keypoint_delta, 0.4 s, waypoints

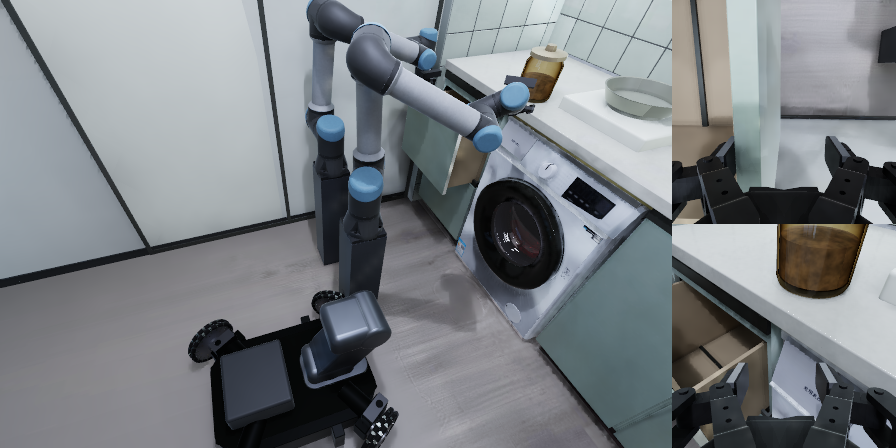R 637 568 1174, 43 50 75, 88 -4 -47, 54. L 400 724 1596, 2 100 1, -95 3 -32, 65. Camera 1438, 0 70 71, 100 0 0

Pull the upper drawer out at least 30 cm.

R622364489424514491439518538 L374502459498498499490502497
